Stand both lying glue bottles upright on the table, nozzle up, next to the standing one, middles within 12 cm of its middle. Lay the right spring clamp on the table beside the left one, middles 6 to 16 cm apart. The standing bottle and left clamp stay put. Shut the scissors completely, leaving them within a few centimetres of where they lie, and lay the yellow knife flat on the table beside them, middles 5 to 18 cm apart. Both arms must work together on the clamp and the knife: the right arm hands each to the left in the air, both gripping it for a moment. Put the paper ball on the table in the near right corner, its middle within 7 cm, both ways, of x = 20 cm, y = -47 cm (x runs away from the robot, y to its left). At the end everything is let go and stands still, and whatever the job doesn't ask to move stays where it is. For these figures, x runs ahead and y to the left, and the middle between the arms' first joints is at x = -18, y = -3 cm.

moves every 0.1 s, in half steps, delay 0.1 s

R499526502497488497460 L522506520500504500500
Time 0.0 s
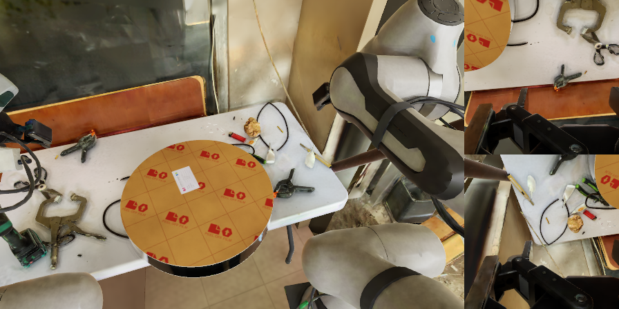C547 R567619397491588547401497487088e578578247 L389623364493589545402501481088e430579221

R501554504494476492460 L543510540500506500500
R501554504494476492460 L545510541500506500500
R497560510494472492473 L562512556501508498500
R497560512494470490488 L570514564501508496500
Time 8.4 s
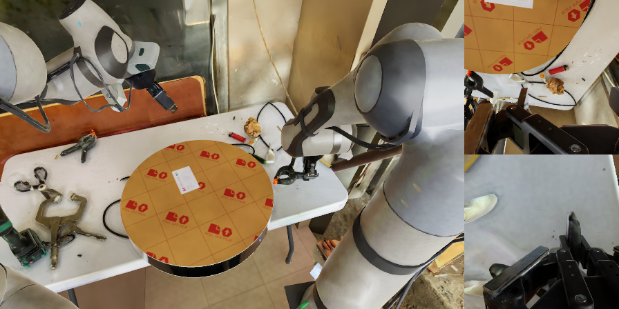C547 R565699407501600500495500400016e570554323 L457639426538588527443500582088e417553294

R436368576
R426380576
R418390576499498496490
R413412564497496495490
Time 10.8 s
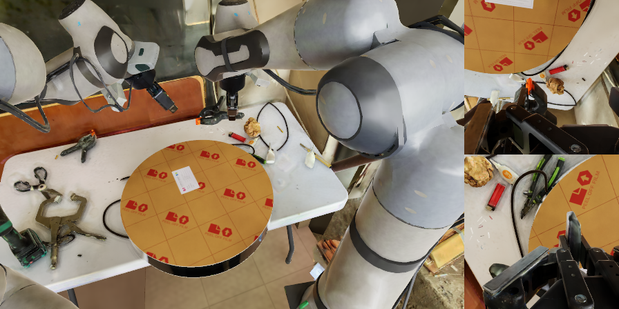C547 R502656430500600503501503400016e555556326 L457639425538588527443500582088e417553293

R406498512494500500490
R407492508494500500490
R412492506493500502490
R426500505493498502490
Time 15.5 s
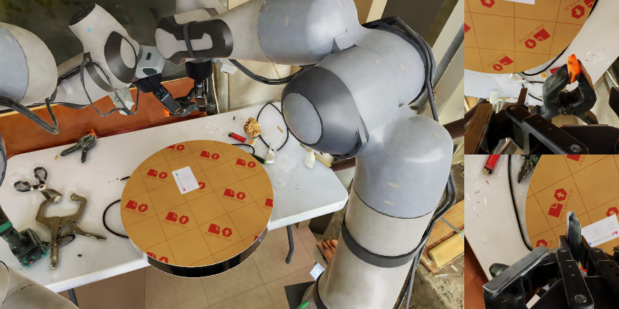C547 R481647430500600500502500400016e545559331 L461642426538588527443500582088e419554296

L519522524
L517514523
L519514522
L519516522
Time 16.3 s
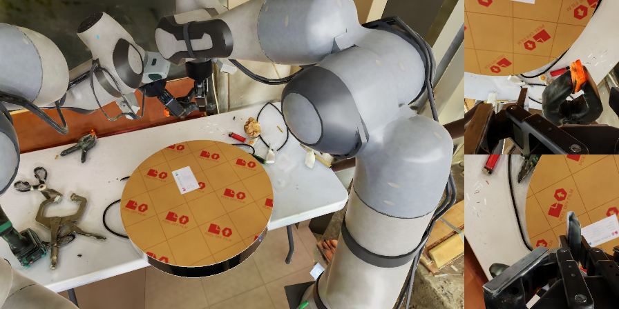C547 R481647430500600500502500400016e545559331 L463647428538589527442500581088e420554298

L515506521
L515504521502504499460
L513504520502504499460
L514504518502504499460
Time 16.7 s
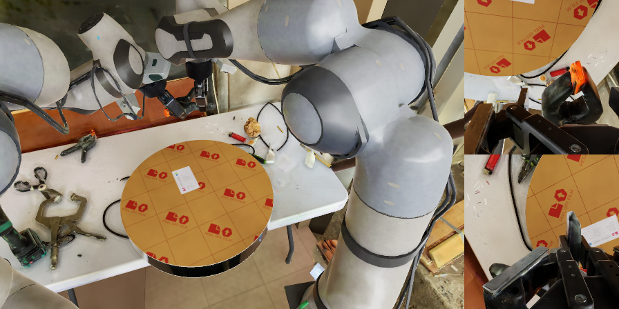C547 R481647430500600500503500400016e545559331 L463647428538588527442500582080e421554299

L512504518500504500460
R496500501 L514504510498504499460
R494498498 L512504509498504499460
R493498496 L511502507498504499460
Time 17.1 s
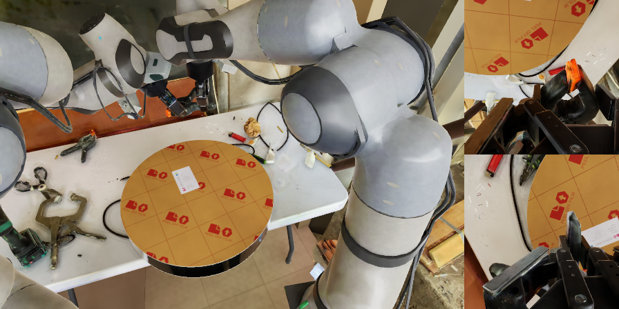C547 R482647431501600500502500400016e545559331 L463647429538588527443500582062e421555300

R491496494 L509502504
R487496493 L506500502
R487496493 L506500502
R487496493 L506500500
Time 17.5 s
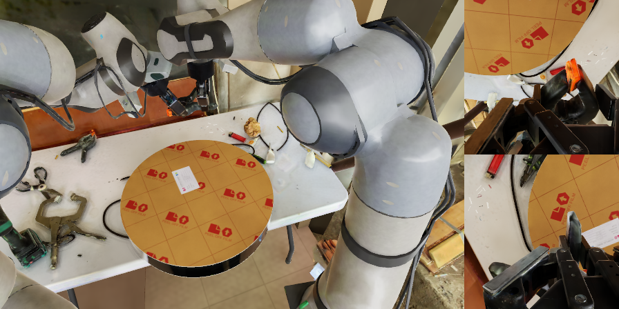C547 R482648431501600500502500400016e545559331 L464648430539588526444500583062e422555301

R487496493 L506500500
R487496493 L506500500
R487496493 L506500500
R487496493 L506500500
R487496493 L506500500
R487496493 L506500500
R487496493 L506500500
R487496493 L506500500
R489496493 L506500500
R489496493 L506500500
R489496493 L506500500
R489496493 L506500500
R489496493 L506500500
R489496493499500502528 L506500500
R489496493499500502528 L506500500
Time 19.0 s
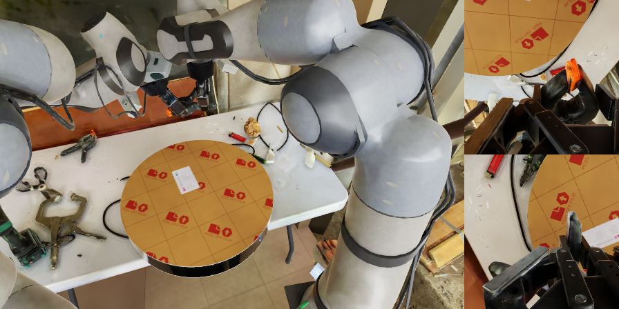C547 R482648431501600500502500400016e545559331 L464648430539588526444500583062e422555301

R489496493499500502528 L506500500
R495498495499500502519
R510502501498502501506 L492496500
R521504508 L488494499
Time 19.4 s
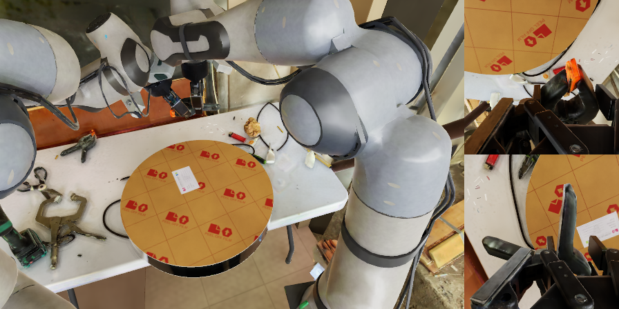C547 R478647429501600501504501400044e544559330 L466648430539588525445501584062e422555302

R521504506 L486492498
R516506502 L486494496
R509506498 L489494495
R502504494 L493494494
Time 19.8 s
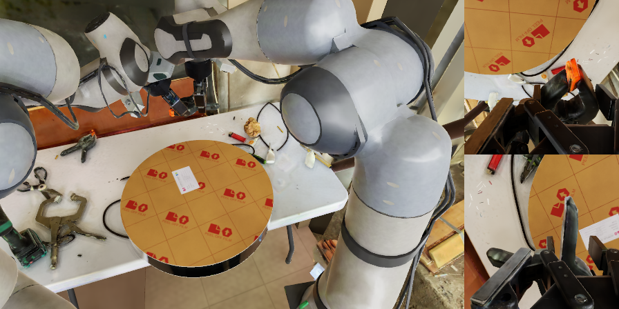C547 R480647431500600501502501400044e544559331 L465648431539588526444500583062e422555302

R500502494 L498494493
R499500496 L500496492
L500498492
L500502492
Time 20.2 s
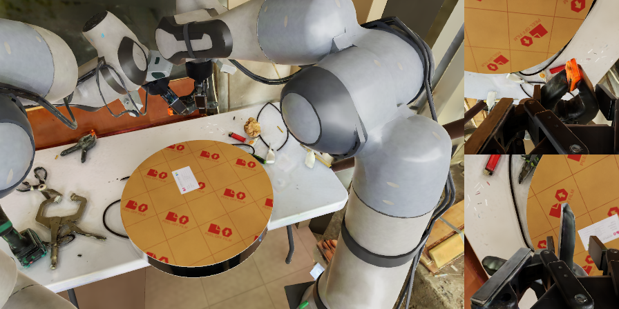C547 R481647430500600500502500400044e545559331 L465647431539588526444500583062e422555302

R525494500500500500500 L480522480
R549490501 L461542469
R555488502 L458542470
R569500504499508496500 L443546481
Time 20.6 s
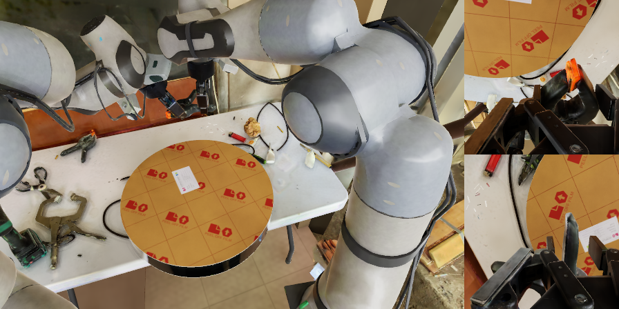C547 R483647430500600499502499400044e545559331 L462650429539589526443501582062e421555301

R575512505500512494500 L435546495
R580526509500516492500 L424548505
R564524509502512492500 L437538510
R565528513503514490500 L437542519
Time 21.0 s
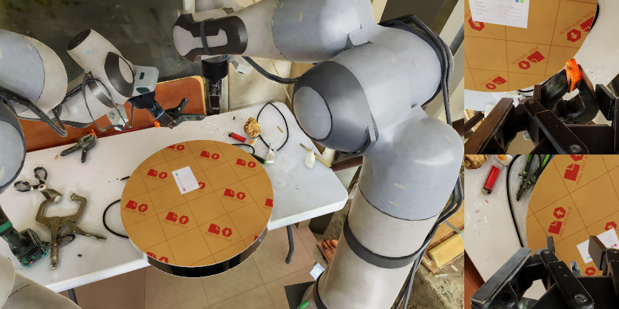C547 R493649431501600496497496400044e549558330 L452657426539589525443502582062e420555301

R566530517504518491500 L437548527
R575534522505520489500 L430558531
R565528521505518489500 L440554530
R567530522506518487500 L436556533
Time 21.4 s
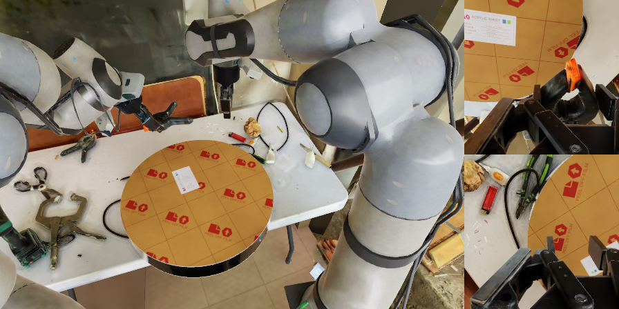C547 R501654432502600494490494401044e550558331 L443662427539588526443501582062e419555303

R568534524506520487500 L435554536
R573540528506522485500 L425556540
R563534527506520487500 L438546539
R565538529506520485500 L437548541
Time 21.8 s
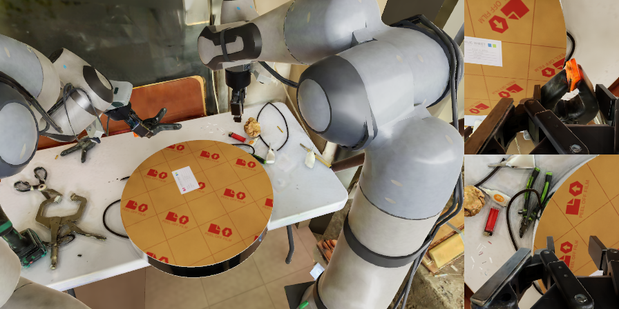C547 R510659432504600492482492402044e551558332 L433669429539588526442501582062e419557308

R568542532506520485500 L435550543
R576548534505522483500 L429554543
R564540533504518485500 L440546538
R566542534504518485500 L436548539499506502490
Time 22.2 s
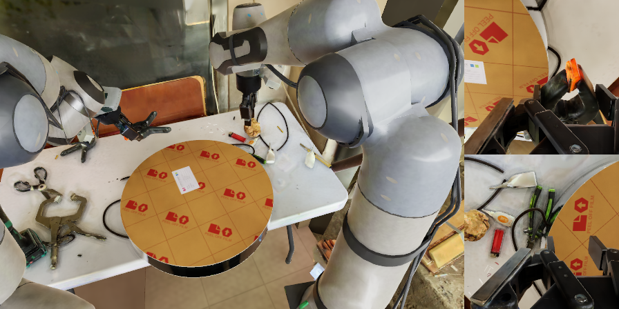C547 R519664434506599490473492404044e551558333 L423675431538588527442500581062e418559313

R567542534505520483500 L435550541
R576546534505522483500 L427556541
R564538531506518485500 L441548536
R568540532504518485500 L436552537
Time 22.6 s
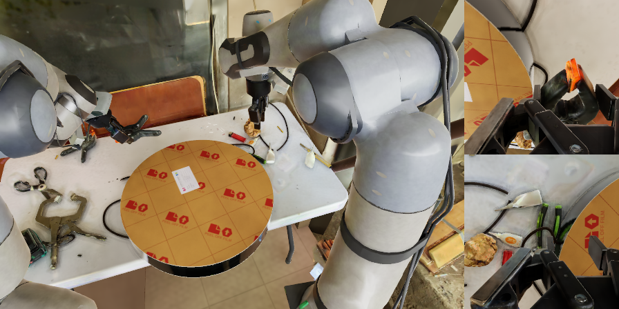C547 R528669436508599487465491407044e551560336 L413681434537589527442500581062e417562319

R570542533504520485500 L432554538
R576546534503522482500 L425558540
R562540531504518485500 L436550537
R564542531504518485500 L434552538
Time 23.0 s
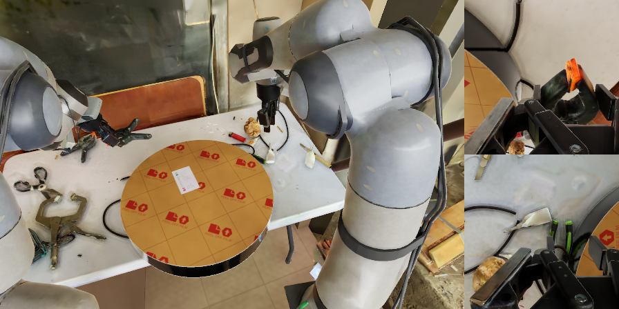C547 R537675438511598485457491410044e550561339 L403687436537589527442500581062e415566325

R566544534504520485500 L434554538
R574546534502522484500 L427560541
R562540533504518486500 L439552536
R563540535504518486500 L437558535
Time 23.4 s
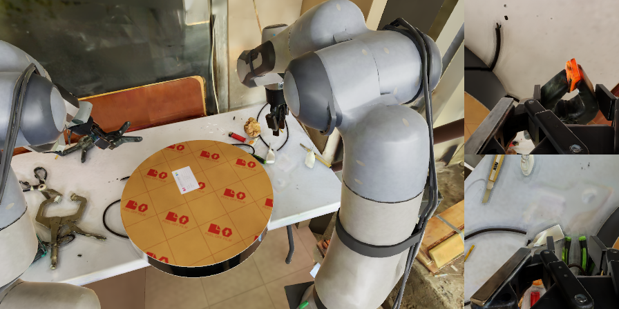C547 R546680439513598483450492414044e549563343 L393693439537589527442500581062e412570332

R563542537504520486500 L436562537500506500490
R568546539502522486500 L430566539500506500490
R556538538501518488500 L443558535502506499490
R562542539501520488500 L459568530502506499490
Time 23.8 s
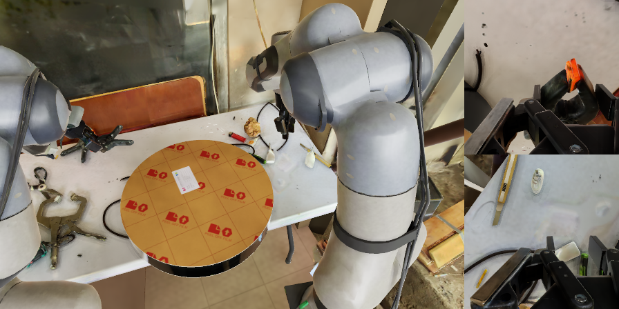C547 R555686440516597481443493418044e549566347 L383699441536590526441500581062e408576337

R565546542501524488500 L474578526502508499490
R570550541502524486500 L485584525501508498490
R579554544502526486500 L491572525502506499490
R578556543502524486500 L492558523502506499490
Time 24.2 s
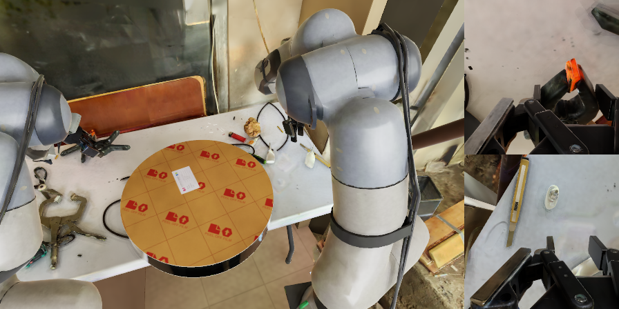C547 R564691442517596477435494424044e548569352 L379708442537590525442501581062e405582342

R572552542502524486500 L494542521504506499490
R556542538501518488500 L495530519504506501490
R547534535503516488500 L495524517504504501490
R537528533503514490500 L495522517
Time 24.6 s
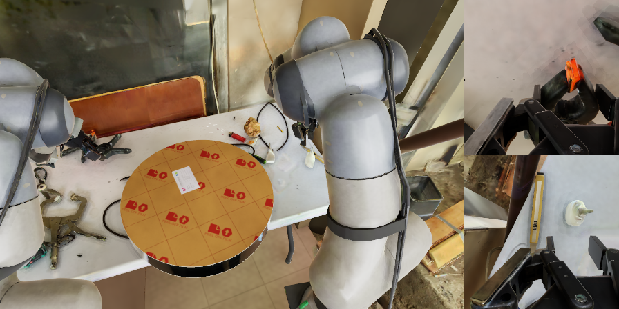C547 R574698444518595474428495430044e548574358 L379712443537589525442501582062e404585344

R533524531503514490500 L494522515
R530522529503512490500 L494524515
R528520526503512490500 L494524515
R524520525502510492500 L494524515
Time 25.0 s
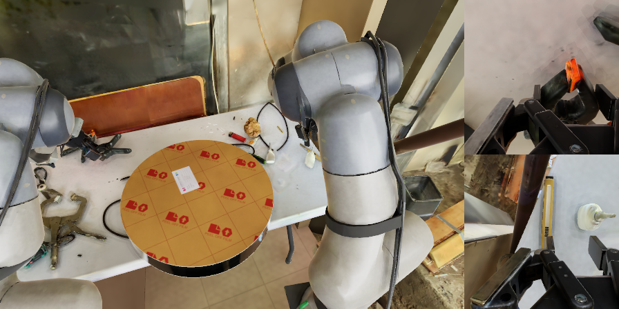C547 R579701446519595473425496434044e549577362 L379712443537589525442501581062e404585344

R525518523502510492500 L496524515
R525518523502510492500 L496524515
R523516523502510492500 L494524513
R517514521502508492500 L495518511
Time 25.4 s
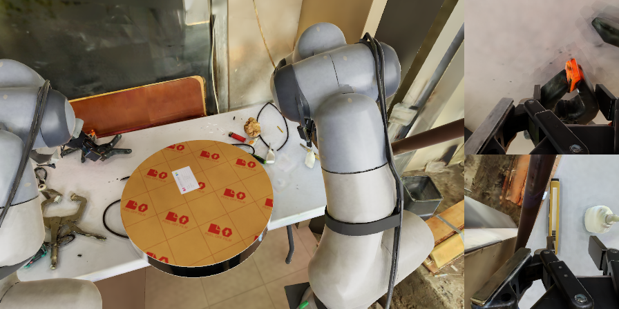C547 R581702447519594473423497436044e549579363 L379714444537589526443500582062e404586345

R513512520502506492500 L496510507
R509508519502504494500 L499500504
R508508519502504494500 L499496502
R508506517502504494500 L502494501
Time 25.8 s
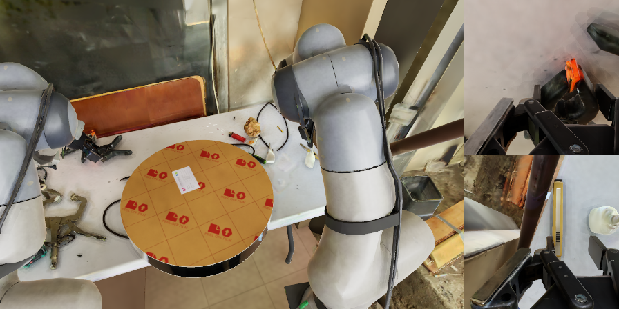C547 R582703447519594472423497437044e549580364 L378716445537589526443500582062e404588347

R506506516502504494500 L501496498
R507508514502504494500 L501498496
R506506510 L501498496
R505504505 L503498497
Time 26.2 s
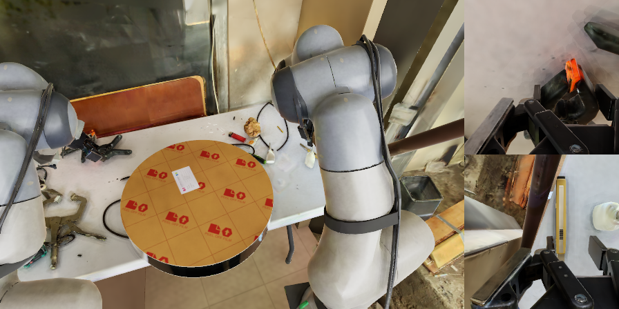C547 R582704449520594473422499438044e549581365 L378716445537589526443499582062e404588347

R504500501 L503498497
L503498497
R501494498 L503498497
R499496498 L501498496
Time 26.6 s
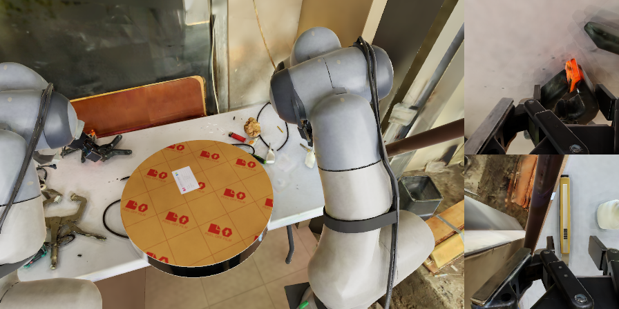C547 R583705450521594473421500438044e548582366 L378716445537589526443499582062e404588347

R499496496 L501498496
R497496495 L501498496
R497496495 L501498496
R497496495 L501498496
R497496495 L501498496
R497496495 L501498496
R497518495 L503496497500500500526
R497540495 L503494497500500500526
R499560496 L503490497500500500526
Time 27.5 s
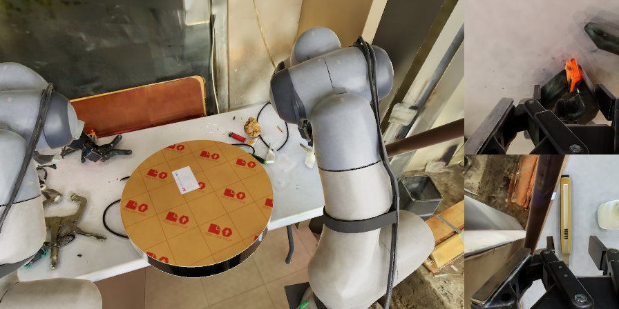C547 R583705450521594473421500438044e548582366 L378716445537589526443500582065e404588347

R500574500 L502486499500500500521
R502574507 L503474497500500500462
R504566509 L505462495498500499460
R503550511 L508452492498500499460
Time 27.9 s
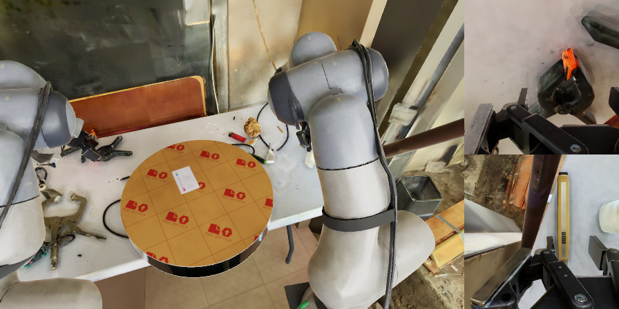C547 R583711448522593472422500438044e547584368 L378713446537589527443499582083e404587345

R501536513 L511446489496500499464
R498526514 L524444479494498500478
R498520514 L538446473493496502493
R498518514 L550448468491496502500
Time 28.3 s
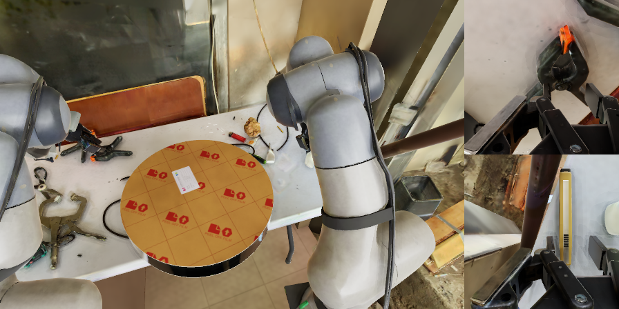C547 R583715447523593471422500437044e547586369 L380705446539587530443498582043e405582342

R498518514 L557448465491496504500
R498518514 L555450465490494506500
R498518514 L552450466492494508500
R501516513501502502460 L548452467494494509500
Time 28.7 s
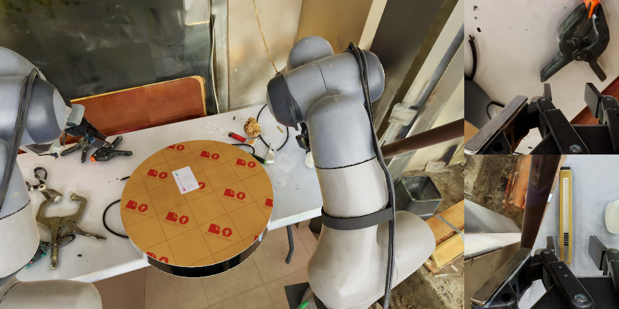C547 R583715448522593472422500438044e547586369 L389696444540587529442499581042e408575336

R502514509502502501460 L548452467494494509500
R502508507500502500460 L547452469494492509500
R501504504500500500473 L547452469494492507500
R499500502500500500486 L547450471494492507500
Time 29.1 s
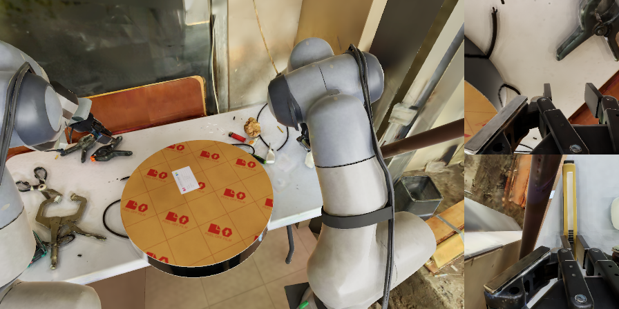C547 R583717449521594473421500439014e548588370 L397688440539587530440500580042e411569329

R498500499500500500486 L547450471494492507500
R493470502500500500486 L545450472494492509500
R486438507 L546448475496492509500
R484410506 L541454478496492507500
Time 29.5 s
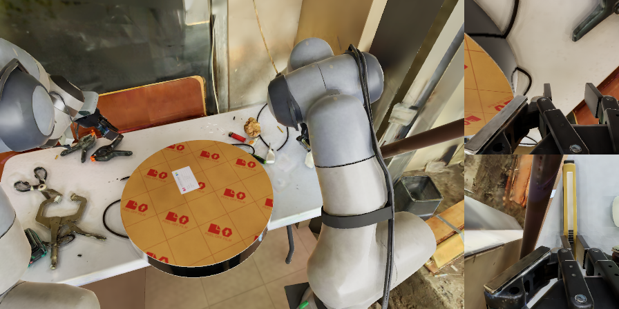C547 R583716450521594473421500438014e548587370 L406680437539587530438500578042e414563322

R486386498 L536458481496492507500
R492372492 L532464482496494507500
R500398484 L518478488496494507500
R500400477495500495490 L519478491496494507500
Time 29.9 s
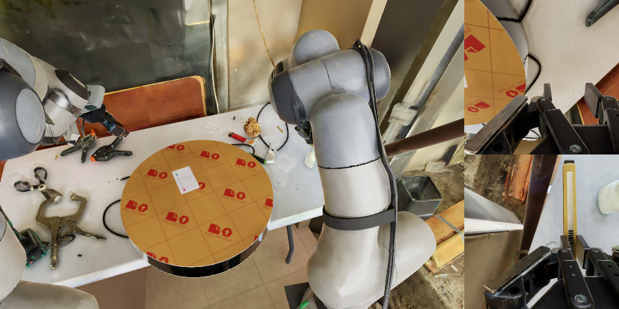C547 R580705454518595474421499439014e549584368 L412674434538587531436501577042e415560315

R496402474496502493490 L521476491496494507500
R494396476496504493490 L527470491498494508500
R474398474496512493490 L532466490498494508500
R456402472496518493490 L532462488498492508500
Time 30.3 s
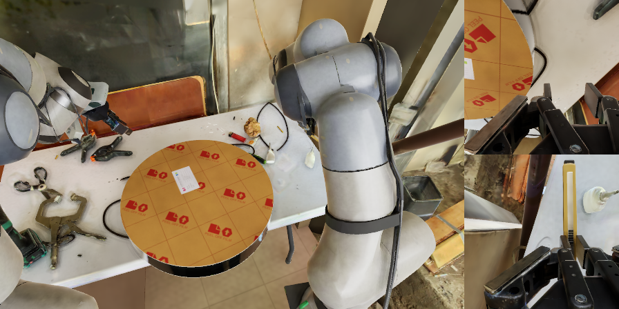C547 R577693453517595473419498442014e550579364 L417670433538587531435501576042e416558311

R444408471496524493490 L532462488498492506500
R433422472496528493490 L532462488498492506500
R427432470498530493490 L532464488498492506500
R423442471497532495490 L532464488498492508500
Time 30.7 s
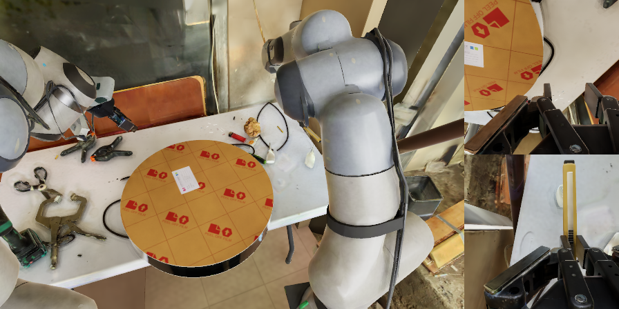C547 R568682452514594470412499453014e549576360 L423665431537587531434501575042e416556306

R416448472497534497490 L534464490498492508500
R411452470498536499490 L536464491498492506500
R414454473498536499490 L536464491500492506500
R412456473498536499490 L534464490500492506500
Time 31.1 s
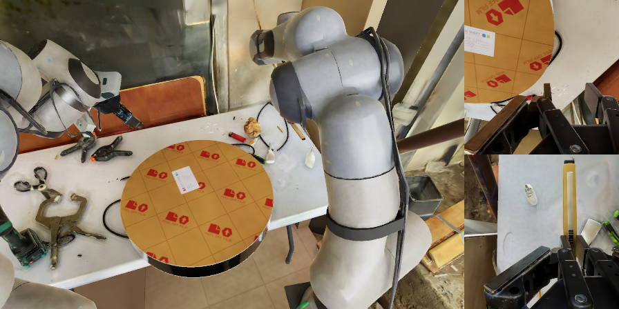C547 R555677450511594468405500469014e547575358 L429660428537588532432502574042e416555301

R412456473498536501490 L536464491500492506500
R416458472498534501490 L534466490498492506500
R415458471498536501490 L536464491498492506500
R413458471498536499490 L537464491500492506500
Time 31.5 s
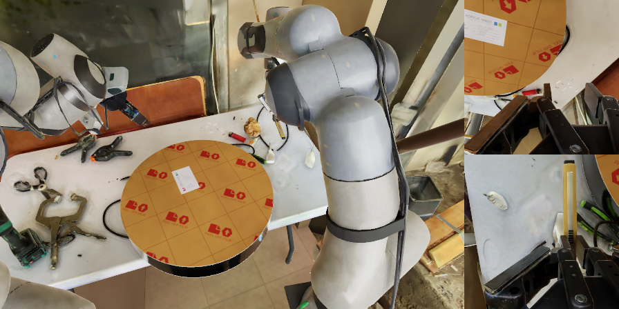C547 R541674449504594467401500487014e544574357 L435655426536588532431502572042e416554296

R416460472498534499490 L535466493501492504500
R415460471498536499490 L537466493501492504500
R413458471498536499490 L537468491501492504500
R417460470498536501490 L535468493500492506500
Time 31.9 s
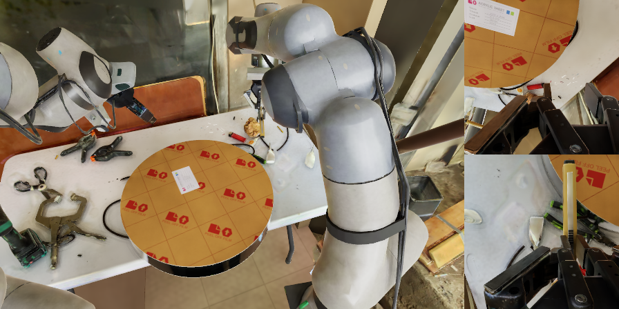C547 R527671447498594467400500505014e542574355 L441650424535588533430502571042e417553292

R417458470496536501490 L539468494500490506500
R415458471496536501490 L541468494501490504500
R420460473496534499490 L539470494501490504500
R418460472498534499490 L539470494501492504500
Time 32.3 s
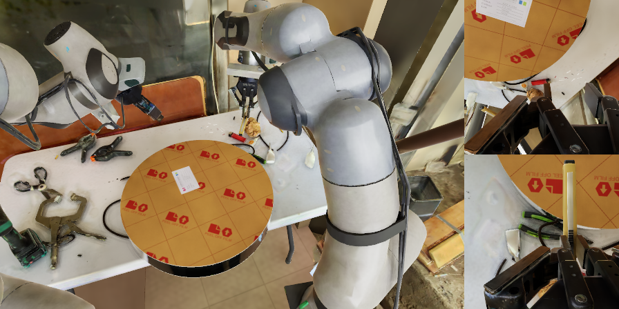C547 R513668445492594467403500523014e540573354 L447646422534588533428502570042e417553289

R415460471498536499490 L541470492501490504500
R418460472498536499490 L539470494503490505500
R418460474500536500490 L536472495503492505500
R415462478500536500490 L532476496503492505500
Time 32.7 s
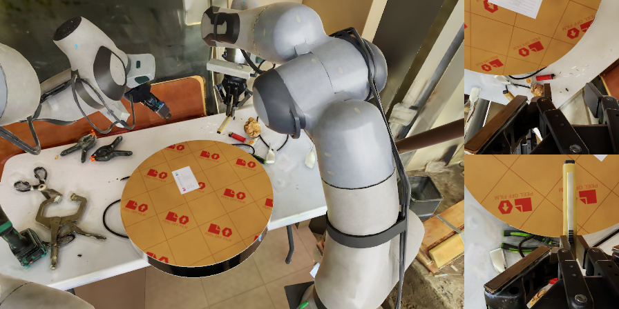C547 R500664443487594468409501540014e538573352 L454643420533588534427502568042e417552286

R419464479500534500490 L527478499501492504500
R424454476500532500490 L525480500501492502500
R432450474502528501490 L524480502501492502500
R443446474501524502490 L522482502501492502500
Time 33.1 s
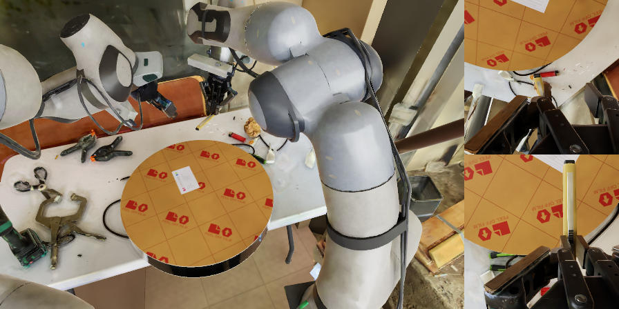C547 R487661441482594470417501555014e536572350 L459640418533588534426502567042e417552284

R453448475501520502490 L518484503503492505500
R471458478499514502490 L513486506503494505500
R483462479499508502490 L507488506503494505500
R491464481 L502490509501494502500
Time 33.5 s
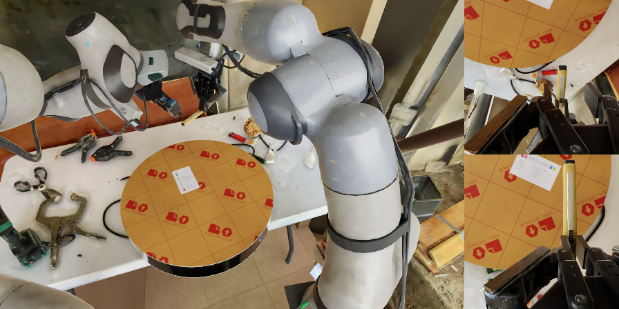C547 R479655439479594473422501563014e536571348 L461639417533588534425502566042e418552283

R493464480 L499492510501494502500
R494464478 L499492510501494502500
R495464474498504499490 L499492510501496502500
R497464472 L500494508
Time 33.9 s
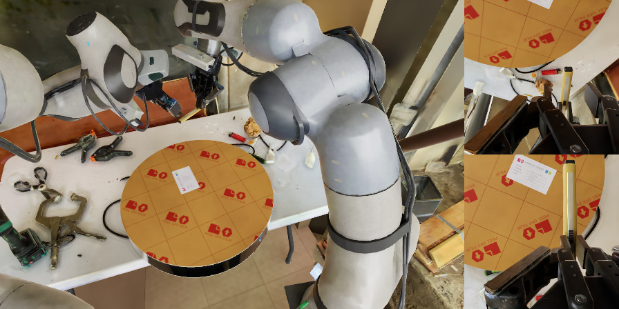C547 R477653439478594474423500564014e536570347 L461639417532588535425501566042e418552283

R497464472 L500494506
R501466473 L500494506
R504472476 L498496506
R506478477 L498496506
